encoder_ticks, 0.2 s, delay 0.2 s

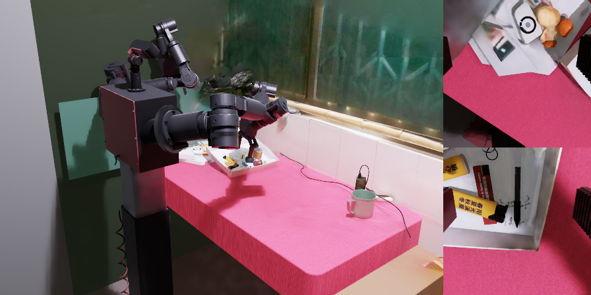R joints -13 91 67 -39 46 91 42, 519 75 114, 1 24 -97, 4 -97 -24, 84. L joints -21 100 -131 -109 111 142 40, 377 467 358, 30 3 -95, 62 -76 17, 86. Camera -724 -1443 861, 55 76 -34, 81 -59 0
1896,3082,2813,1607,2577,3087,2524,84,1814,3190,558,811,3315,3659,2505,86

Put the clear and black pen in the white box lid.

done
